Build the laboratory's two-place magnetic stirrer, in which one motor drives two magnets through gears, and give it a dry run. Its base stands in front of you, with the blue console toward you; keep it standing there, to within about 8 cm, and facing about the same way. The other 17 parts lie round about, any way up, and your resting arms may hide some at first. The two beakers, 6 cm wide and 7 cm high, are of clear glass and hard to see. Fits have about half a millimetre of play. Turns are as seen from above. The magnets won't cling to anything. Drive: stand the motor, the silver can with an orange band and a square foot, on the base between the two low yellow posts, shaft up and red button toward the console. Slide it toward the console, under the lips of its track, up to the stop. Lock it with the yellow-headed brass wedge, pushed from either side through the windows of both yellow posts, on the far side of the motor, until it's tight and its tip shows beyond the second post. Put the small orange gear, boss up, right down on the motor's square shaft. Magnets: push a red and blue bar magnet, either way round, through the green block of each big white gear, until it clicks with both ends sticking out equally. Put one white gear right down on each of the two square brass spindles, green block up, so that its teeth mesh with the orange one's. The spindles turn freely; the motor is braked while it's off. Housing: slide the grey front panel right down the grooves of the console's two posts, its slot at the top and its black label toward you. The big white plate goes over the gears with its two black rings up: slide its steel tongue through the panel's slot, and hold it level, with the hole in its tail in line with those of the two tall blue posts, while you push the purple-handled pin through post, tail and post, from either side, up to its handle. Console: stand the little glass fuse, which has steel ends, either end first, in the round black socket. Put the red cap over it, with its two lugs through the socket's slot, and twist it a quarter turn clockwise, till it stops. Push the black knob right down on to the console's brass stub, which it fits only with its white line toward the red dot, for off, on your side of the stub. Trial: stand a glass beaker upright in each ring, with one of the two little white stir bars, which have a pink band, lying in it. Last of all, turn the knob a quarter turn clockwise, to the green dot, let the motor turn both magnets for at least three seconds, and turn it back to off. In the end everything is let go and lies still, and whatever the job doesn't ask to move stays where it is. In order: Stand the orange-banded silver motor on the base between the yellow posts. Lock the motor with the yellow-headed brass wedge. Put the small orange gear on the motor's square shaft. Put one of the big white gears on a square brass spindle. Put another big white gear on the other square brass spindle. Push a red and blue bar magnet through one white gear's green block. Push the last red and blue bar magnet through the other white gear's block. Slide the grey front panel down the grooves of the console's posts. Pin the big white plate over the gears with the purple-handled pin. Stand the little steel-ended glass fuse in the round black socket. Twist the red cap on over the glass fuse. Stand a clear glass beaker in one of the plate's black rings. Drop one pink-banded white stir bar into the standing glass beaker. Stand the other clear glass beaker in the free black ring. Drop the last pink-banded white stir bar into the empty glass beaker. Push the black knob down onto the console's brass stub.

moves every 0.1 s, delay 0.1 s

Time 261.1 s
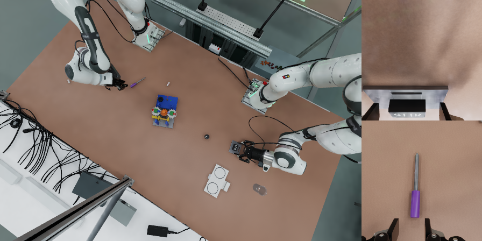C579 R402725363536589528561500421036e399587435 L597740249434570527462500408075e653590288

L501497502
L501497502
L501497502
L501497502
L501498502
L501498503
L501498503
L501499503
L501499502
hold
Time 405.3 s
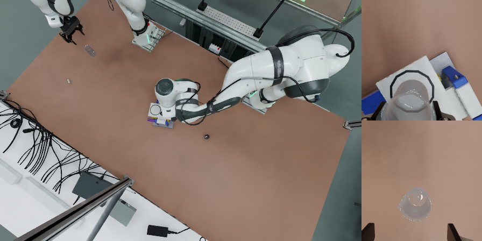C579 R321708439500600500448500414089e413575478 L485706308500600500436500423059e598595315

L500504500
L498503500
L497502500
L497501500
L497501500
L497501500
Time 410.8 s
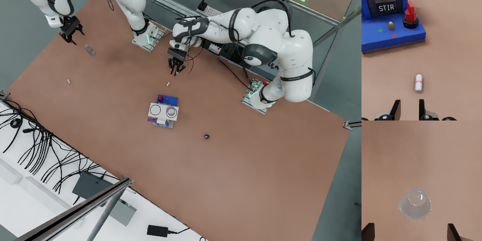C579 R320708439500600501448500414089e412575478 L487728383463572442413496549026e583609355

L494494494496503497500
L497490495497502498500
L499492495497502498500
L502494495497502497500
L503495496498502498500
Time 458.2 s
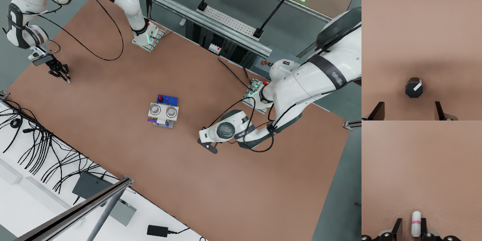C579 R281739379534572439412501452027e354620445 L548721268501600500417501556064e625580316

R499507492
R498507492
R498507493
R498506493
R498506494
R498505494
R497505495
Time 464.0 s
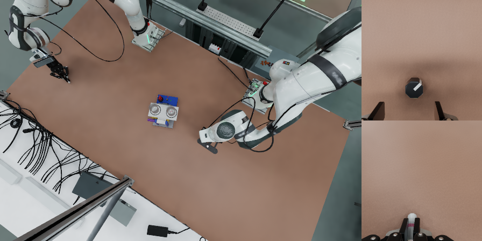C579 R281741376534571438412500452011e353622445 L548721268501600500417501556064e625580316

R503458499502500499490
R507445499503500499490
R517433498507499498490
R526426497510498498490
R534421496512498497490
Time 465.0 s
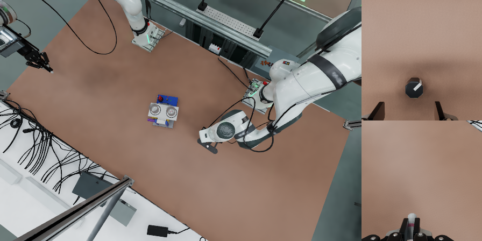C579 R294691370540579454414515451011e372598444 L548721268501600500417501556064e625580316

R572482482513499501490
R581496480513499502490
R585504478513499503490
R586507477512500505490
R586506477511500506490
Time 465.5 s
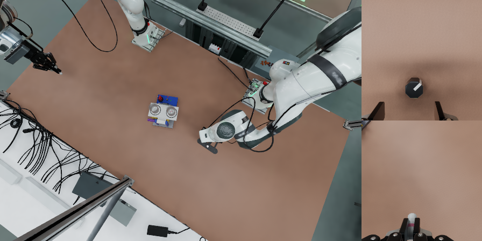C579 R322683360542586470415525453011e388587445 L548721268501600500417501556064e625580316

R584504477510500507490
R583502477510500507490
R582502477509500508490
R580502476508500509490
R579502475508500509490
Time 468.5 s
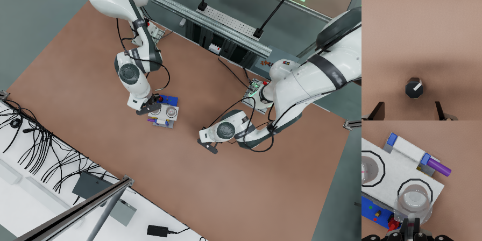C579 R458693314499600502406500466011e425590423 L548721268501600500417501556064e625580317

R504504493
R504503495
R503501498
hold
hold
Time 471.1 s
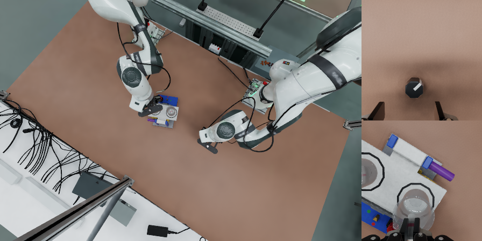C579 R459698314499600502406500465011e425592421 L548721268501600500417501556064e625580317

R500516494
R500516494
R500515494
R500515494
R500515494
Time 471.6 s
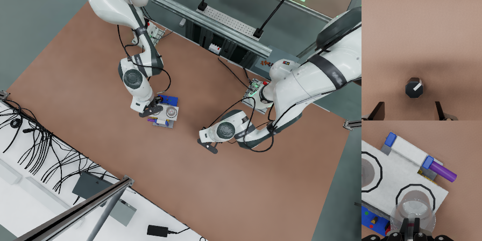C579 R459701314500600502406500465011e425593420 L548721268501600500417501556064e625580317

R500515494
R500516495
R500516495
R500516495
R500516494
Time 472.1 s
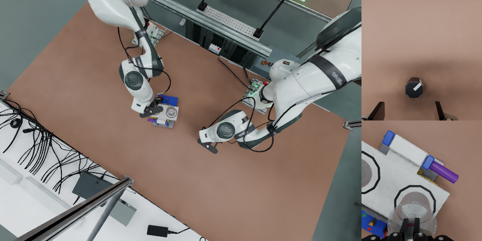C579 R459704314500600502406500465011e424593419 L548721268501600500417501556064e625580317

R500513494
R500511494
R500509495
R500507495
R501506496
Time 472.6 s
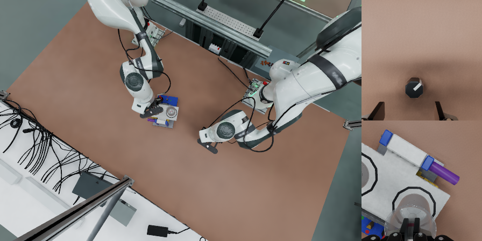C579 R458706313500600502406501465011e424594418 L548721268501600500417501556064e625580317

R501505497
R502502498
R502501499
hold
hold
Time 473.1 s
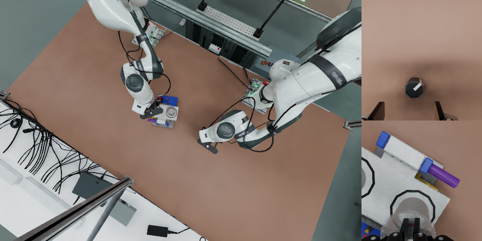C579 R459708312500600501406501465011e424595417 L548721268501600500417501556064e625580317

hold
R499498499
R499498499
R499498499
R500498499
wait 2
R500499501500500501514
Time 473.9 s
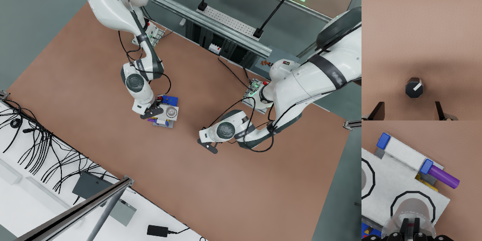C579 R459708312500600501406500465011e425595417 L548721268501600500417501556064e625580317

R500500501500500501506
R500500501500500501506
hold
hold
hold
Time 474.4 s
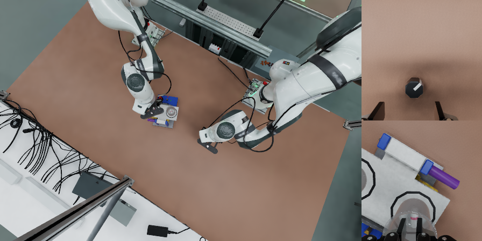C579 R459708312499600500406500465017e425595417 L548721268501600500417501556064e625580317

hold
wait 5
R499500501501500500485
R500500501501500500485
R500499501500500500485
hold
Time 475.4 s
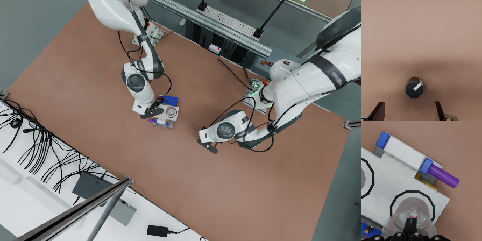C579 R459708312499600501406499465003e425595417 L548721268501600500417501556064e625580317

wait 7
R500497500
R500496500
R500494500
R500493501
R500493501
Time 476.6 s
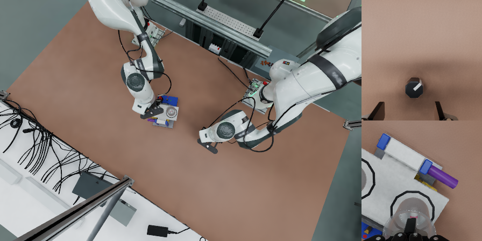C579 R459707312499600500406499465002e425594418 L548721268501600500417501556064e625580317

R500493502
R500491503
R500489503
R501488503
R501487503
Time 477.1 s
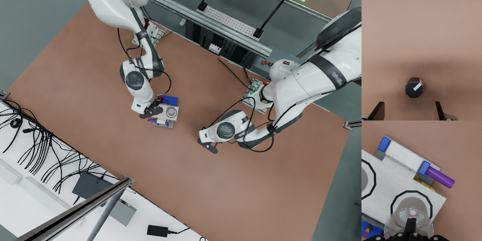C579 R458704311498600499406498466002e425594419 L548721268501600500417501556064e625580317

R502487504
R502487504
R503488504
R503488504
R503491504502500498498
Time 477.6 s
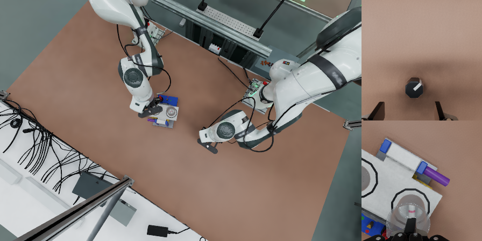C579 R458699311497600499406497466002e425592420 L548721268501600500417501556064e625580317

R504495504502500498498
R504498504502500497498
R505500505503500497498
R505500505503500497498
R505500504502500497498
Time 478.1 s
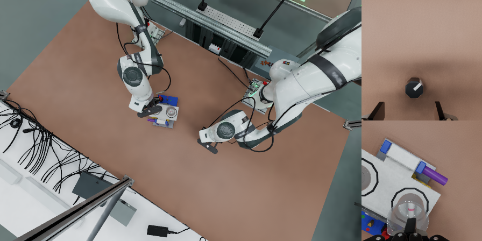C579 R458697311497600499406497466002e425592421 L548721268501600500417501556064e625580317

R504500503502499498498
R503500502
hold
hold
hold
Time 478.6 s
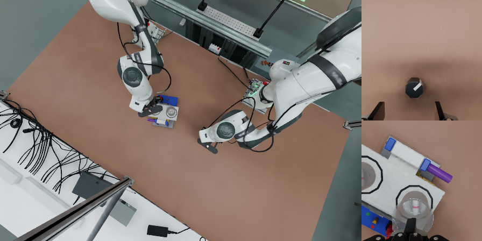C579 R459697313499600501406499466002e425592421 L548721268501600500417501556064e625580317

hold
R499501499
R499501499
hold
hold
hold
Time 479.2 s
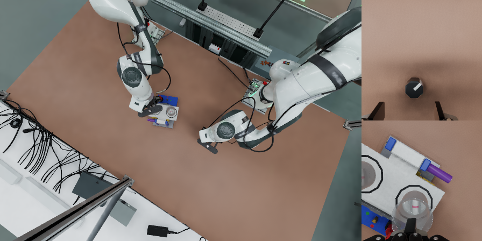C579 R458697313499600501406499465002e425592421 L548721268501600500417501556064e625580317

hold
hold
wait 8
R496494500500498498498 L500505500
R493488500501496496498 L500510500
R480492501502489491498 L500515500
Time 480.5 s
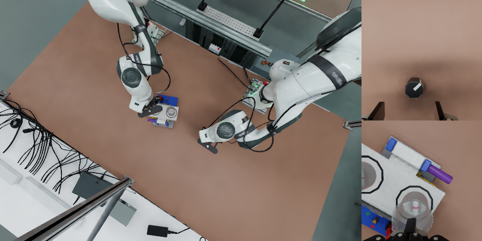C579 R459697312500600501407501464002e424592420 L548721268500600500417500556064e625580316

R469498502502483487498 L499519500
R458507504501478483498 L498522499501501500500
R452515506500475480498 L497525498
R452522508498474479498 L497526497
R454525508496474478498 L497527496
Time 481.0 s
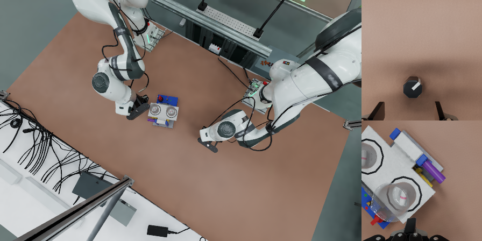C579 R446697312520598506421520442002e416593420 L549724270499600500417499556064e624580315

R457526507493474478498 L497526495
R459526507491475477498 L496526495
R460525507488476477498 L496525495
R460524506486476477498 L496525495
R459524505483478477498 L496523495
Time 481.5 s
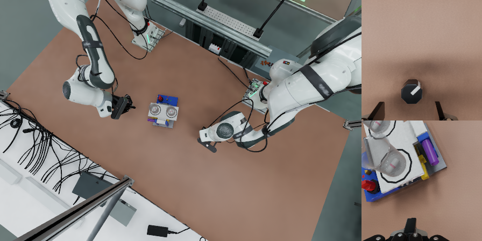C579 R426706313547588507454531417002e400598419 L549730270499600501418499557064e622582312

R460523503482479477498 L496522495
R460522501479480477498 L496521495
R460522499478481477498 L495520495
R465521498478484479498 L495520495
R469519497479487481498 L495520495
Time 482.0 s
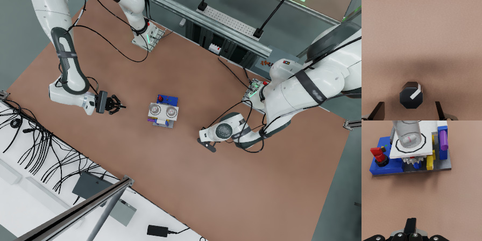C579 R408714316569572502487515402002e383608419 L549734270499600501418499557064e620584309

R483514497486492487498 L495518494
R496508497493495493498 L495516494
R506503497498497497498 L495513494
R510500498 L495512494
R510500500 L494511494
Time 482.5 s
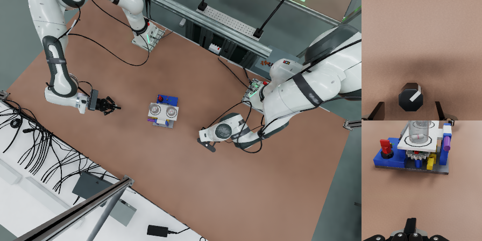C579 R400718315579561497497500400002e373618419 L549736270499600501418499557064e619585308

R507502502 L495511495
R505504503 L496509497
R502504503 L497505498
R500504504
R498504504 L500498500
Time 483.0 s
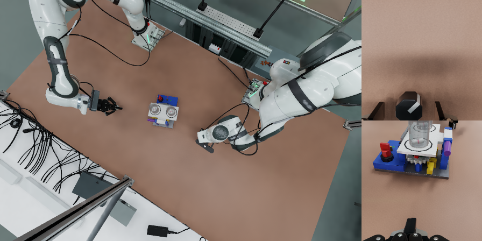C579 R402717314580560498499499400002e373618418 L548739268500600501418500557064e617587305

R498503503 L501496500
R498502503 L502496501
R500500502 L502496501
L502496501
L503496501
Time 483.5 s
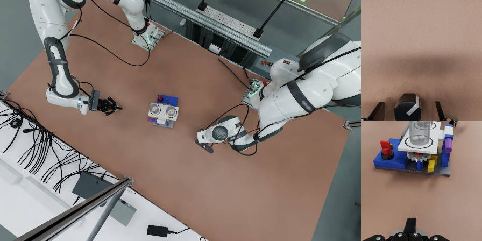C579 R402718314579561499498500400002e373618418 L547740268500600501418499557064e617587304

L503496501
L503496501
R499499502 L503497501
R499499502 L503498501
R499499502 L503499502
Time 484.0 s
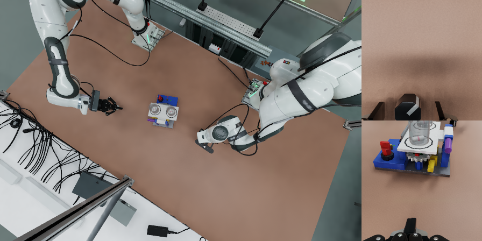C579 R402718314579561499498501400002e374618418 L547739268500600500418500557064e617587305

R499500502 L503499502
R499500502 L502500501
hold
hold
hold
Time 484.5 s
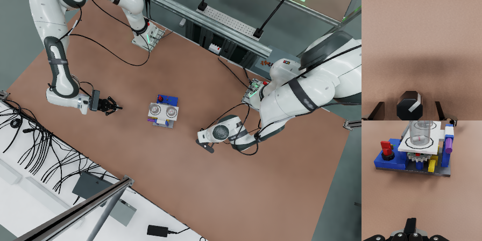C579 R402718315579561499498501400002e374618418 L548739268500600500418500557064e618587305

hold
L500500500500501500460
L500500500500501500460
L500500500500501500460
L500500500500501500460
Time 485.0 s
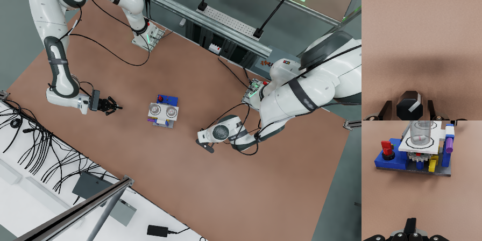C579 R402718315579561499498501400002e374617418 L548739268500600500418500557040e618587305

L500500500500501500468
L500500500500501499468
L500501500500500500468
hold
hold
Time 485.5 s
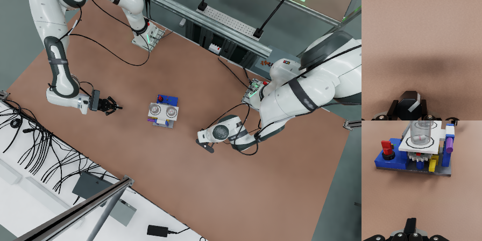C579 R402718315579562499498501400002e374617418 L548739268500600500418500557032e618586306

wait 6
L499488500
L499476500
L500460500
L500447501
L500438501
L500435502
L499435503501503501490
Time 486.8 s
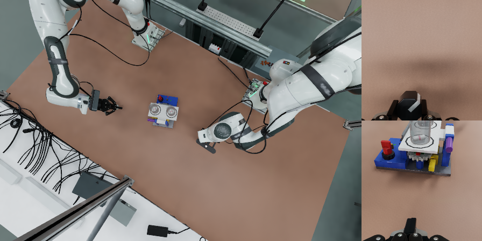C579 R402718315579562499498501400002e374617418 L548725268501600499417502556032e623582313

L498436505502505501490
L491432510502515501490
L484428515503523502490
L471432526503532502490
L460439537503539502490
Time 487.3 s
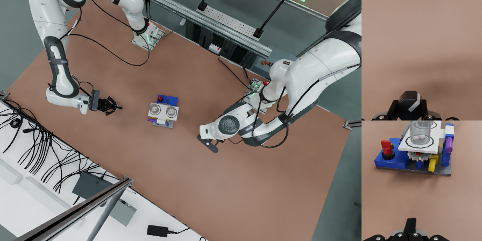C579 R402718315579562499498501400002e374617418 L547701269503600497426504567032e631576327

L446458551504543502490
L436476560505545502490
L430490564505545502490
L427499564505546501490
L425504561505546500490
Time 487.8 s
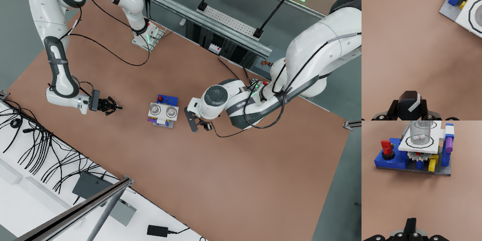C579 R402718315579562499498501400002e374617418 L530687289500600495471504596032e631576334

L423506559505546499490
L421506557505546498490
L420506557505546498490
L419505558505546498490
L419506559505546498490
